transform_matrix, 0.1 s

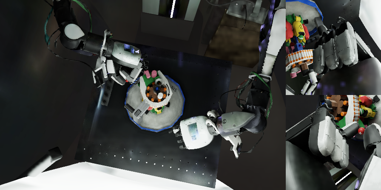R 447 -93 197, 33 15 -93, 23 -97 -7, 8, tips 20 88 70, 20 54 74, 16 74 8, 35 72 0, 52 73 -14. L 539 153 150, -53 -23 -81, 62 -77 -18, 89, tips 29 -127 71, 26 -12 75, 20 -72 11, 36 -69 -3, 50 -67 -14. Camera 735 22 1182, -25 -5 -97, -22 98 0
right matrix: 0.918 0.225 0.327 0.447 0.187 -0.972 0.145 -0.093 0.351 -0.072 -0.934 0.197; gripper: 0.008; thumb: 0.020 0.088 0.070; index: 0.020 0.054 0.074; middle: 0.016 0.074 0.008; ring: 0.035 0.072 0.000; little: 0.052 0.073 -0.014
left matrix: 0.581 0.616 -0.532 0.539 0.598 -0.767 -0.235 0.153 -0.552 -0.182 -0.813 0.150; gripper: 0.089; thumb: 0.029 -0.127 0.071; index: 0.026 -0.012 0.075; middle: 0.020 -0.072 0.011; ring: 0.036 -0.069 -0.003; little: 0.050 -0.067 -0.014

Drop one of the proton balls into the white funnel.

right matrix: 0.814 0.399 0.423 0.434 0.326 -0.916 0.236 -0.034 0.481 -0.054 -0.875 0.225; gripper: 0.000
left matrix: 0.581 0.616 -0.532 0.539 0.598 -0.767 -0.234 0.153 -0.552 -0.182 -0.814 0.150; gripper: 0.095; index: 0.027 -0.013 0.075; middle: 0.021 -0.072 0.011
